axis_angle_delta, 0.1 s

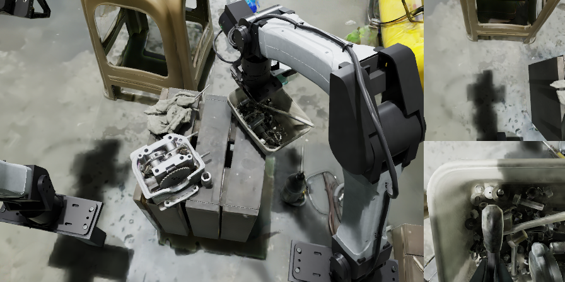R 339 -80 78, 20 -6 -98, -71 -69 -10, 7. L 280 351 309, 45 -2 -89, -1 -100 2, 98. Camera -113 -74 720, 44 9 -89, 19 -98 -1

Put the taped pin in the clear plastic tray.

right position: 1.2 0.7 0.1; rotation: 0.83 -0.51 0.21 2.1; gripper: 0.0
left position: 0.0 0.0 0.0
